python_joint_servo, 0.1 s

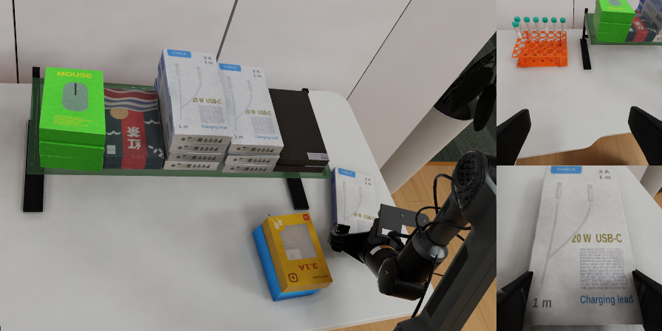R joints -23 116 -10 0 -61 -1, 285 -414 19, 71 -25 -66, -33 -94 0, 85. L joints -6 1 -28 -1 65 -2, 101 293 267, 84 -13 -53, -12 -99 6, 100. Camera -110 200 859, 52 -38 -76, -25 -92 29
right.servo_j([-0.398, 2.032, -0.182, 0.004, -1.072, -0.020])
right.gripper.move(0.085)
left.servo_j([-0.104, 0.026, -0.490, -0.024, 1.134, -0.026])
left.gripper.move(0.100)

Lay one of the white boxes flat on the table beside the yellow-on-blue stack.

right.servo_j([-0.393, 2.017, -0.181, 0.013, -1.037, -0.012])
right.gripper.move(0.073)
